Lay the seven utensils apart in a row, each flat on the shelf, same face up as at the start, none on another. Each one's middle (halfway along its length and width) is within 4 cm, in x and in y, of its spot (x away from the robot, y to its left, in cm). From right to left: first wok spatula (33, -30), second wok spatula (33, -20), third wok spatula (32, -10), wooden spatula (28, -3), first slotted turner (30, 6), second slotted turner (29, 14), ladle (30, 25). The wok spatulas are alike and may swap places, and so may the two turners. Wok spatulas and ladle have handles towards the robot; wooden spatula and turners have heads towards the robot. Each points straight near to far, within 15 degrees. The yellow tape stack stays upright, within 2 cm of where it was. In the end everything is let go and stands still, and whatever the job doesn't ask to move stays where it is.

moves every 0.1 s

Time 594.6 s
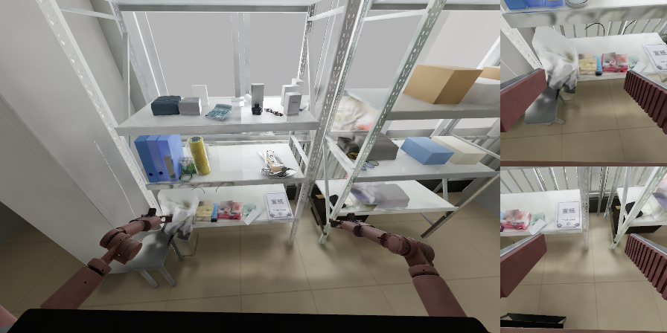C538 R608683381498568574600502501082e611628254 L387681389501566576600503497081e380627260 E500537

L503500496e500500497
L513499484498501502500e499500491
L522497469496500504500e498500482
L527492457496498503500e498500475
L526485448497495502500e498499469
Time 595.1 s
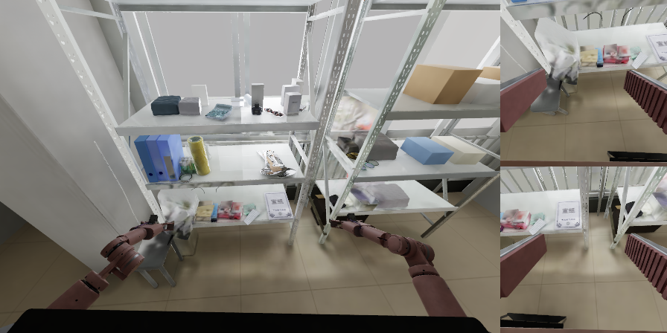C538 R608684381498568574600502501082e611628254 L393680376496569572600507499081e379627253 E500537

L521478445499492500500e499498466
L514474446501489497500e499496466
L506474451501487494500e500495469
L501478461501489494500e501495476
L500486477501493496500e501497485
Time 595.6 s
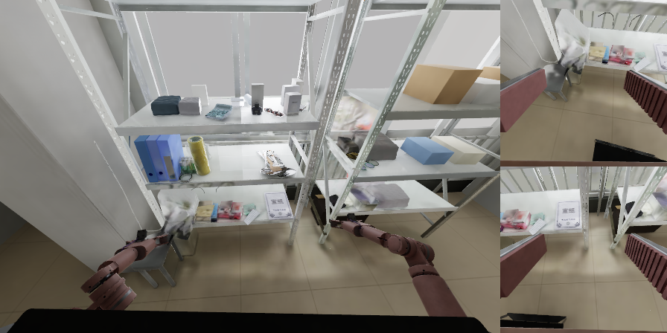C538 R608684381498568574600502501082e611628254 L397667349484569570598502521081e378625237 E500537

L501495491500497498500e501499495
L503499499
L503498501
L502498501
L502499501
L503498501
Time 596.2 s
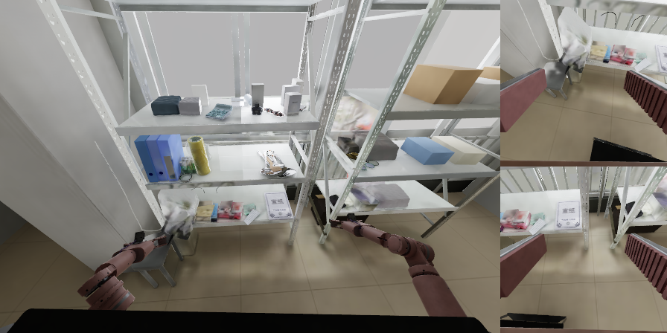C538 R608684381498568574600502501082e611628254 L397667348483570570597501523081e378625236 E500537

L502499500
hold
hold
R494501498500499501500e499500499
R478507492498498505500e497500496
R457514483496496511500e495500493
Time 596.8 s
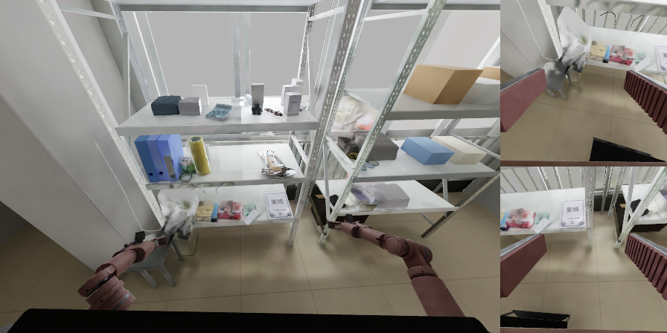C538 R601685379493569572600507503082e610628253 L397666348483570570597501522081e379625236 E500537

R435519474494495516500e492500489
R419521463492494520500e489500485
R405517454491493524500e487499482
R396511445489494528500e486498480
R392501437487494530500e484497479
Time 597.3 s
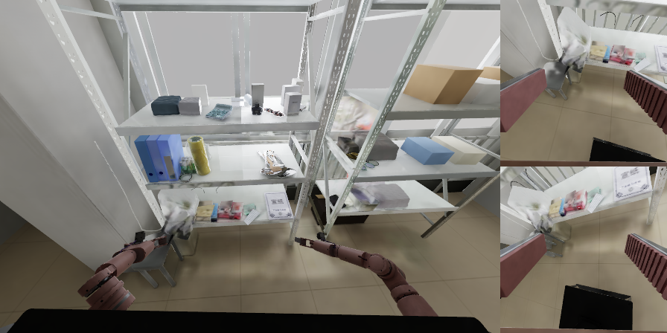C538 R552693356454567558586551509082e604627245 L397666348483570570597501522081e379625236 E500537

R391491432485495532500e483496478
R394480429484496533500e483495478
R400469428483497532500e484494477
R409461430481498531500e484493478
R419455434480499530500e484492479
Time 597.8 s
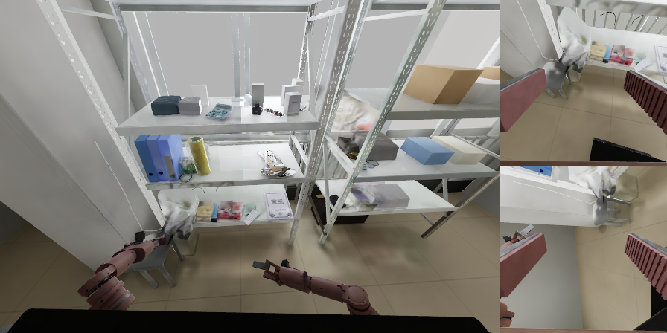C538 R498678320417541538541591490082e595624233 L397666348483570570597501522081e379625236 E500537

R430451440480500529500e484491480
R440450447481500527500e485491482
R451452454481500523500e487491484
R460456461482500520500e489492486
R469462469485501517500e491492488
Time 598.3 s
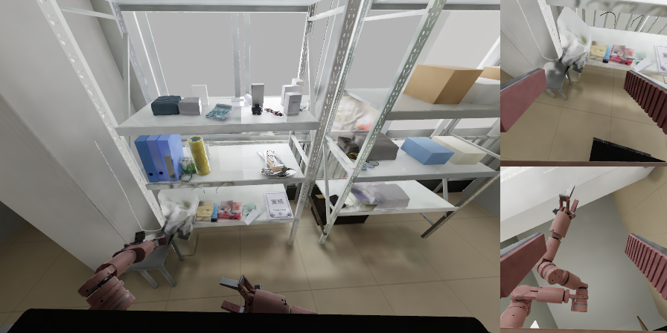C538 R470653296405511529498591458082e588620225 L397666348483570570597501522081e379625236 E500537

R477469476488501513500e493494491
R484477483491500509500e495495494
R491487490495500505500e496497497
R496495496e498498499
R499499499
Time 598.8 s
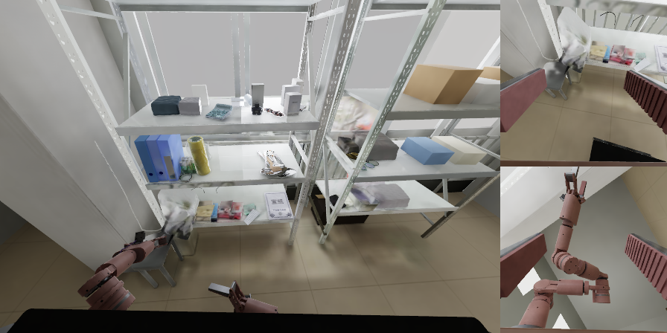C538 R464645290404503529487585448082e586618222 L397666348483570570597501522081e379625236 E500537

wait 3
B504498498
B509496496
B513493495
B516492495
B517491494
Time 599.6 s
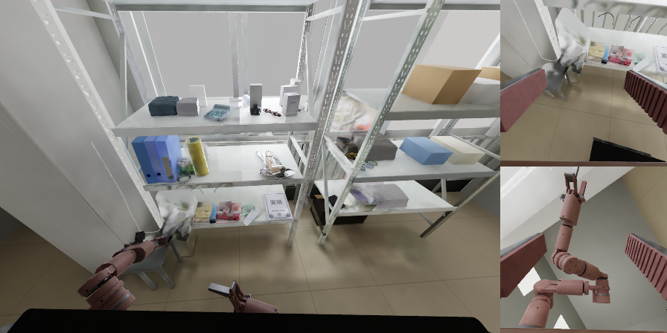C538 R468645288404503529487585448082e590618221 L400666345483570570597501523081e382625233 E500537

B518491494
B518491494
B518491494
B518491494
B518491494
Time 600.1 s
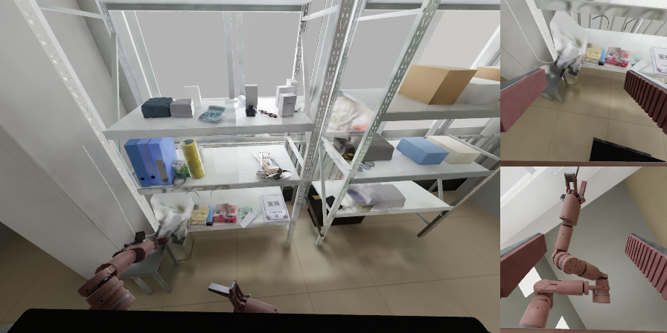C537 R467645285404503529487585448082e589618218 L399666343483570570597501523081e381625231 E500537

B517491494
B517491494
B517491494
B518492494
B518492494
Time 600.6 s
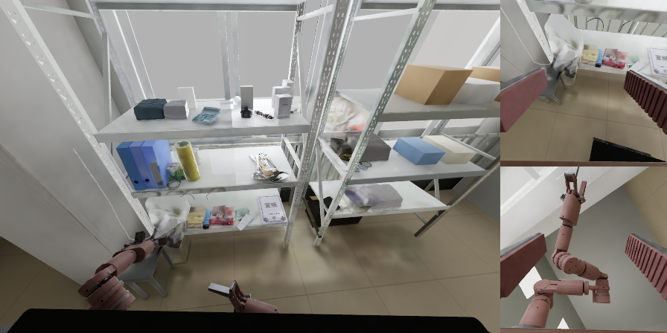C536 R469647286405503530487585448082e590620218 L401668344484570570598501522081e383626232 E500537

B518492494
B518491494
B518491494
B518491494
B517491494
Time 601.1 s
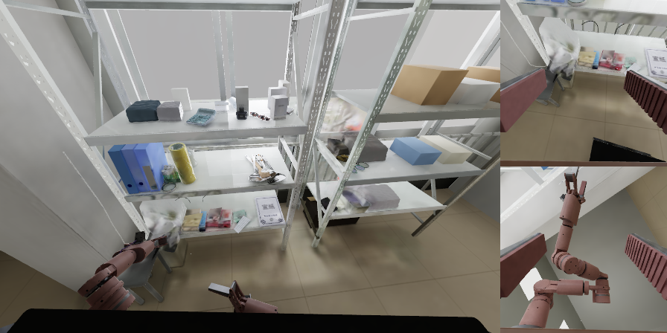C537 R468644290404503529487585448082e590617223 L400665347483570570597501523081e383623236 E500537

B517491494
B517491495
B518491494
B518491494
B518491494
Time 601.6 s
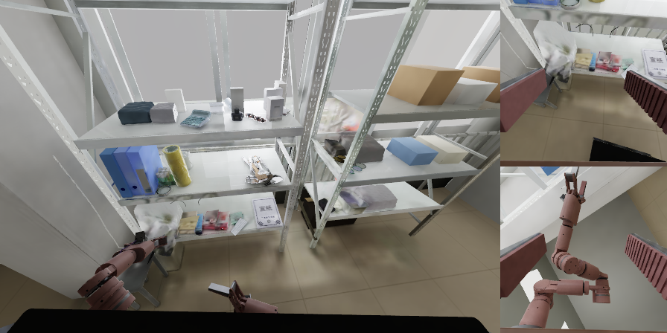C537 R470643291404503529487585448082e591616224 L402664349483570570597501522081e384623237 E500537

B518491494
B518492494
B518492494
B517492494
B517491494
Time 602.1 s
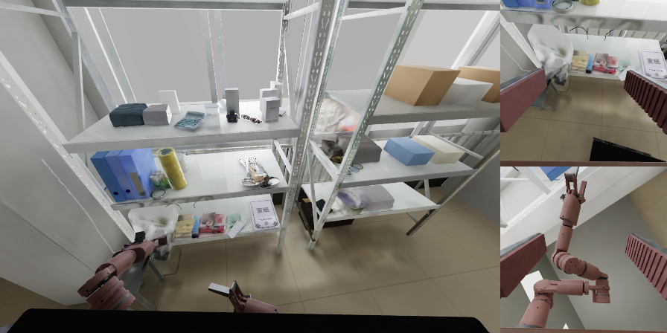C537 R465643284405503530486585448082e586616215 L398664343484570570598501521081e379623231 E500537

B517491495
B518491495
B518491494
B518491494
B518491494
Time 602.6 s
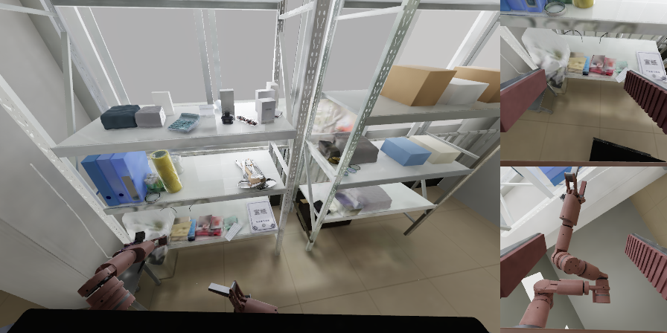C537 R469645287404503528487585448082e591618221 L401666344483570570597501523081e384624232 E500537

B518491494
B518491494
B518492494
B517492494
B517492494
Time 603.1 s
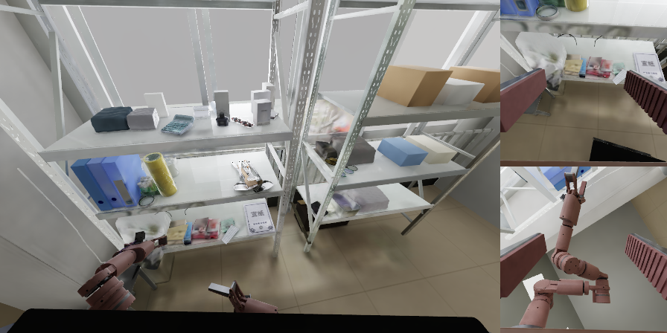C537 R469646282404503529487585448082e591619215 L401667339483570570597501523081e383625227 E500537

B517491494
B518491494
B518491494
B518491494
B518491495
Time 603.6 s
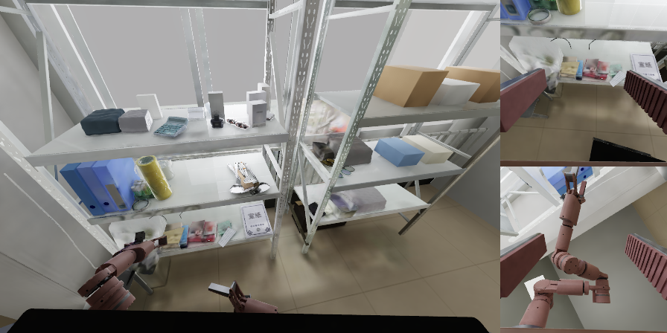C538 R468648287404503528488585448082e590621221 L400669344483570570597501523081e383627232 E500537

B518491495
B518491494
B518492494
B517492494
B517492494
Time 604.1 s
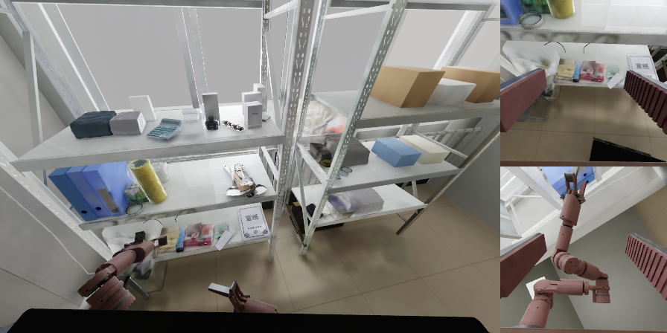C537 R466647289405503530487585448082e587620222 L399668347484570570597501522081e380627235 E500537

B517491494
B518491494
B518491494
B518491494
B518491494
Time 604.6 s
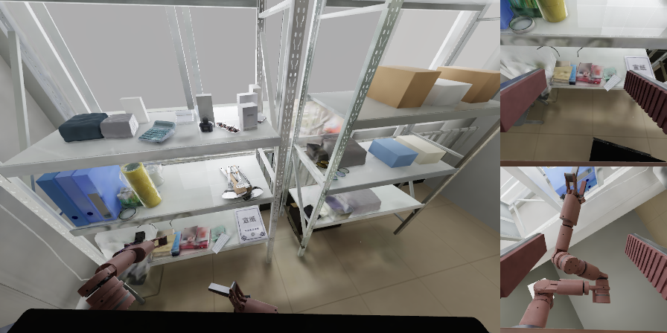C537 R468644289404503529487585448082e590617223 L401664347483570570597501523081e383623235 E500537

B518492494
B518492494
B518492494
B517491494
B517491495
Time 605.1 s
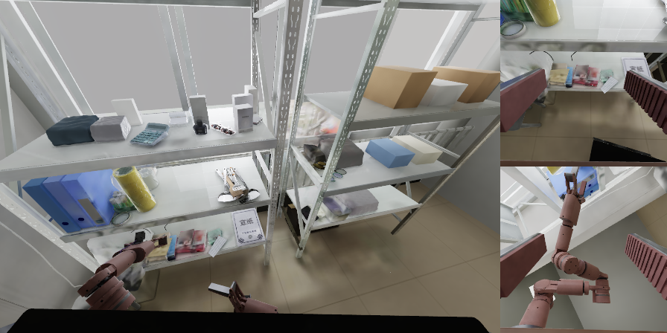C537 R463644286404503529487585448082e585617220 L395665343483570570597501523081e378623231 E500537

B517491494
B518491494
B518492494
B518492494
B518492494
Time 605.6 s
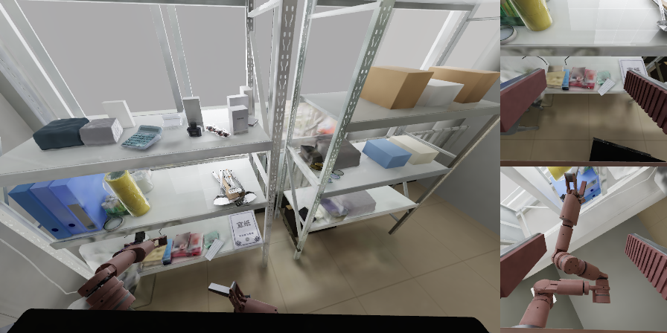C537 R468647288404503529487585448082e590620222 L400668346483570570597501523081e382627234 E500537

B518491494
B518491494
B518491494
B518491494
B517491495
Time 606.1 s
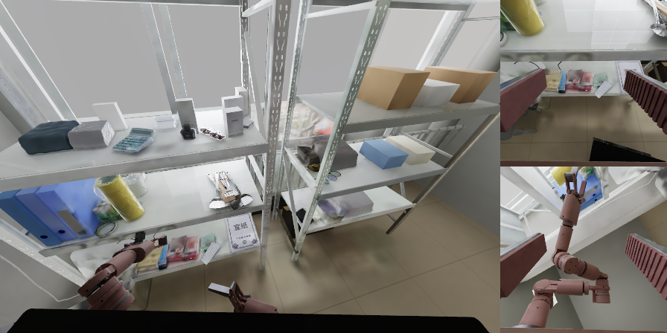C537 R468645286404503528488585448082e590618220 L400666344483570570597501523081e383624232 E500537

B517492494
B517492494
B518492494
B518491494
B518491495
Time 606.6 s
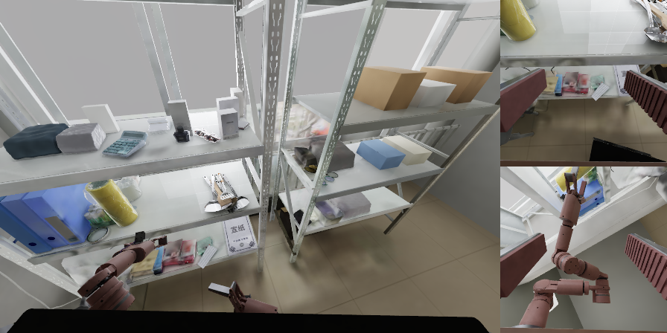C538 R468646288404503529487585448082e590619221 L401667346483570570597501523081e382625234 E500537

B518491494
B518491494
B518492494
B518492494
B518492494
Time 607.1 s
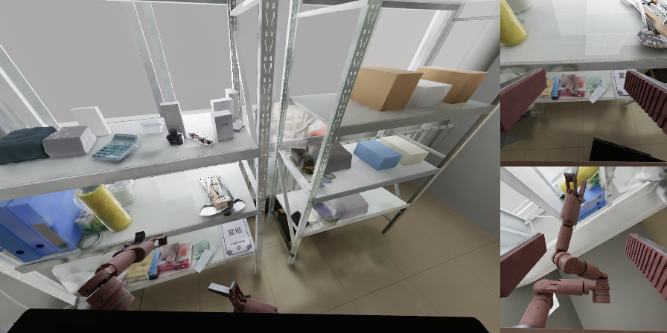C537 R468644286404503528488585448082e591617220 L400665342482570570597501524081e383623230 E500537

B517491494
B517491494
B517491494
B518492494
B518492494
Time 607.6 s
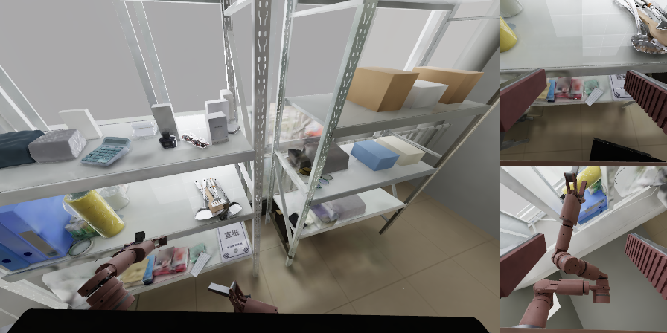C538 R465645289404503529487585448082e586618222 L397666346483570570597501523081e379624234 E500537

B518492494
B518491494
B518491495
B518491494
B518491494
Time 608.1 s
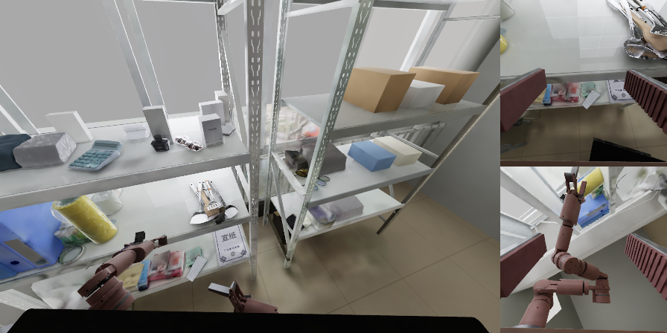C538 R466644290404503529487585448082e587617223 L398664348483570570597501523081e380623236 E500537

B518492494
B518492494
B518492494
B518492494
B517491494
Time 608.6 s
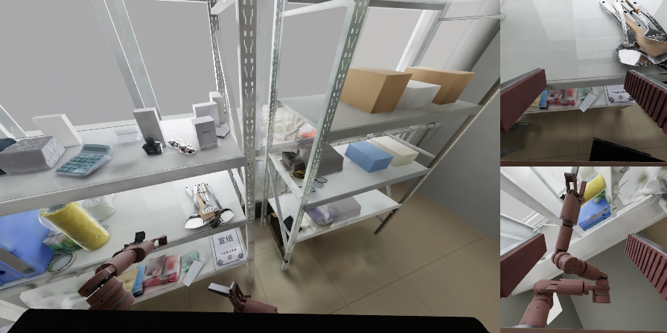C538 R468647288404503529487585448082e589620221 L400668346483570570597501523081e382626234 E500537

B517491494
B517491495
B518492495
B518492494
B518492494
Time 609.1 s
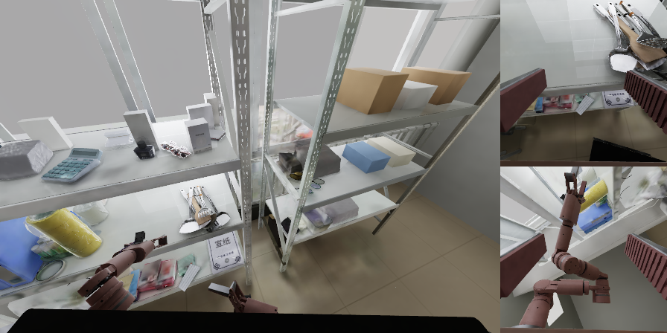C538 R470647288404503528488585448082e592620222 L402668345483570570597501523081e385627233 E500537

B518491494
B518491494
B518491494
B518492494
B518492494
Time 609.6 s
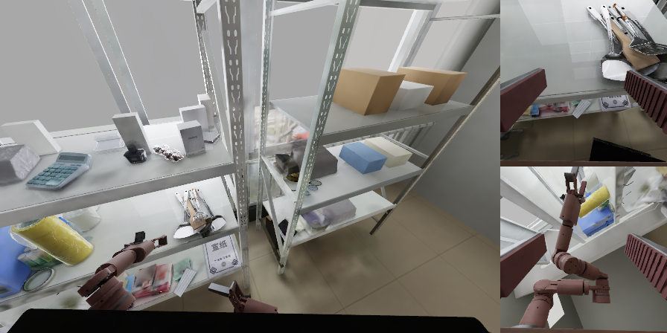C537 R469644286404503528488585448082e591617220 L401665343483570570597501523081e384623231 E500537

B518492494
B518492494
B518491494
B518491494
B517491495
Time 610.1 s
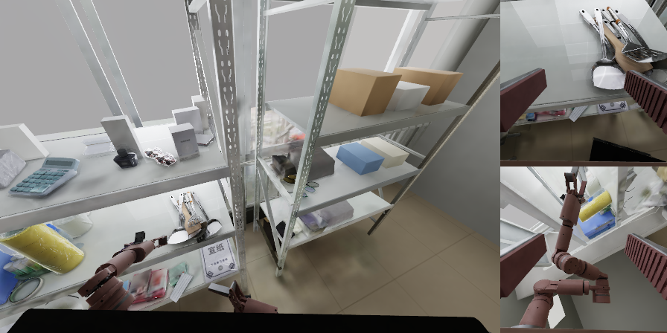C537 R473646283404503528488585448082e595619217 L405667340482570570597501524081e388625228 E500537

B517492494
B517492494
B518492494
B518492494
B518491494
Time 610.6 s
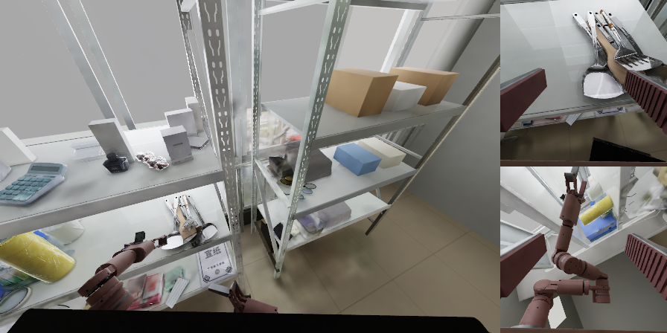C537 R468645292405503529487585448082e589617224 L400665350483570570597501522081e382624238 E500537

B518491494
B518491494
B518492495
B518492495
B518492494
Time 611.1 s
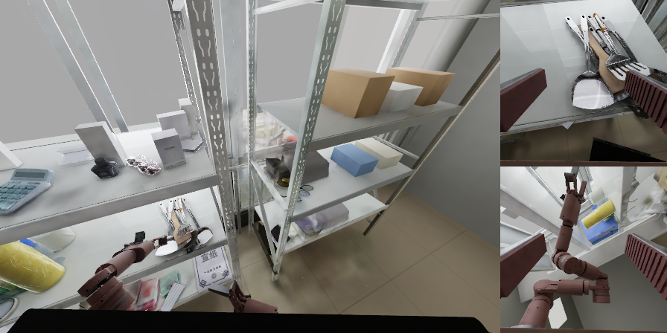C537 R465646289405503530487585448082e587619221 L398667347484570570598501522081e379625235 E500537

B518492494
B518492494
B513494496
B509496497
hold
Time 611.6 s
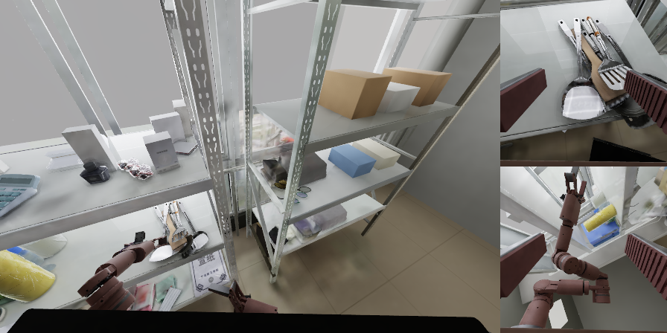C537 R468646292405503530487585448082e589618224 L401666350484570570598501522081e382625238 E500537

hold
hold
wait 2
L502501503e500501504
L509507509499499499500e501503515
L517514518499498498500e502506529
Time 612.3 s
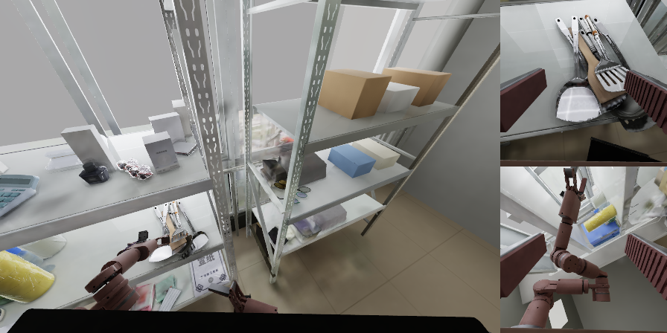C537 R468646292405503530487585448082e589618224 L404669352484571569597499524081e383626243 E500537

L520517528499497498500e504507541
L518517534499495499500e506506551
L513514539499492500500e508502558
L506509543500491501500e509498560
L498503544501489502500e509493558
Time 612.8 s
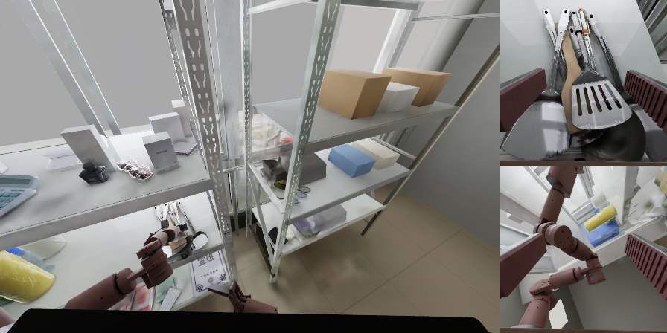C537 R468646292405503530487585448082e589618224 L411678368477572565594498535081e387628267 E500537

L490497541502488502500e509489554
L488492537503489502500e508488545
L488491528502491502500e507489535
L493493517501494502500e505492522
L497496507e502496509
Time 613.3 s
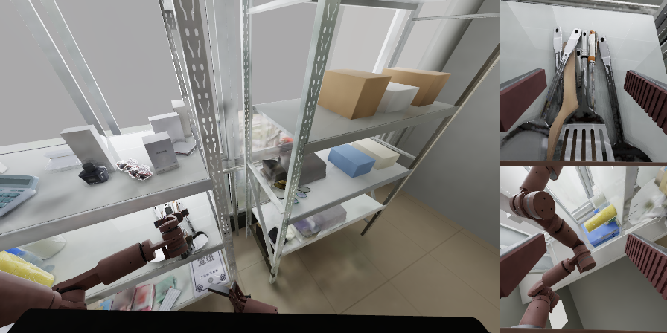C537 R468646292405503530487585448082e589618224 L405676384462570561585500552081e391623288 E500537

L499498502
hold
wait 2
L501509501e500500499
L501527501e501501497
L499531499e500501496
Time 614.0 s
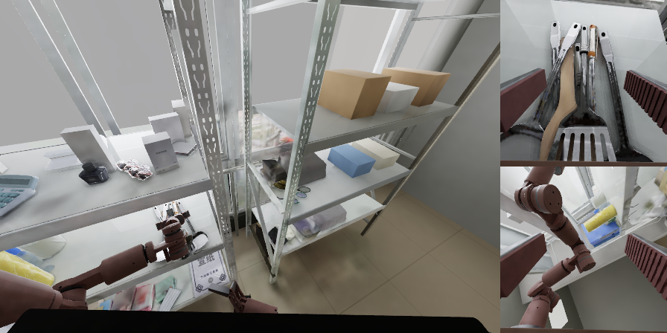C537 R468646292405503530487585448082e589618224 L405683385462569561585501553081e391623288 E500537

L499516498e499500498
L500503499
hold
hold
hold
L499500501500500500460
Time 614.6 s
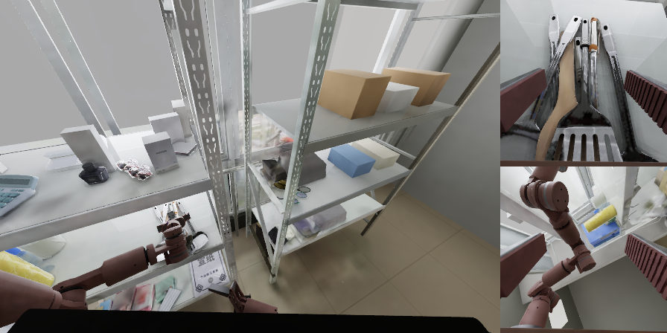C537 R468646292405503530487585448082e589618224 L405685384462569561585501552077e391623288 E500537

L498501501500500500460
L499502501500500500460
L499502502500500500479
L498502502500500500494
L498502502
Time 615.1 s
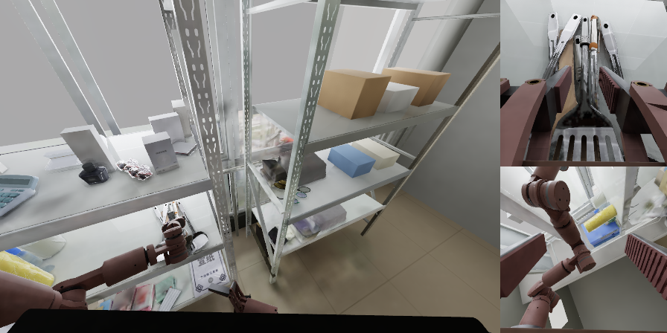C537 R468646292405503530487585448082e589618224 L405687385462570561585501552032e391623288 E500537

L499507501
L500511500
L500513500
L500510500
L500507500
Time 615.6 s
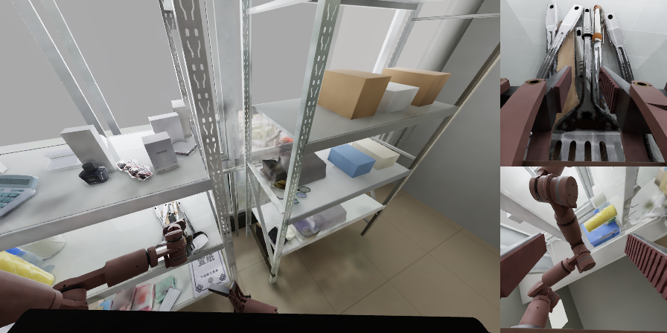C537 R468646292405503530487585448082e589618224 L404692385462569561585501553032e391623288 E500537

L500506501
L500506501
L500507500
L500504500500500500468
L499501499500500500468
